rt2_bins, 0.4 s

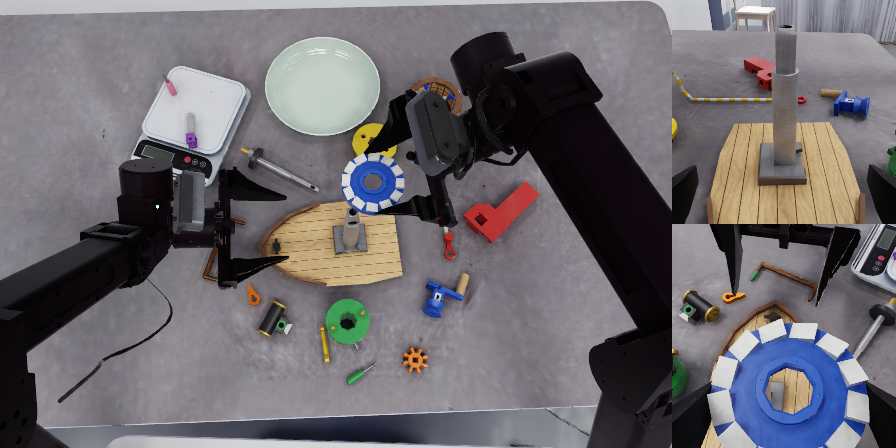R 392 -42 188, -12 74 -66, 98 19 3, 80. L 359 93 103, 7 -98 -20, -100 -7 0, 88. Camera 148 13 748, 32 0 -95, 0 -100 0

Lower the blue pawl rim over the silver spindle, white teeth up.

0 117 144 111 128 128 151 143 128 128 128 128 128 128 0
